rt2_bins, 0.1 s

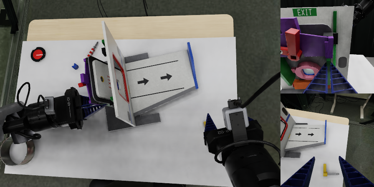R 244 -319 201, 72 19 -66, 26 -97 0, 58. L 276 1 152, 19 -97 12, -98 -20 0, 8. Camera 155 -203 856, 21 13 -97, 3 -99 -13

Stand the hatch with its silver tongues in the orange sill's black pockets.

0 128 128 128 128 128 128 111 128 129 128 128 128 128 206
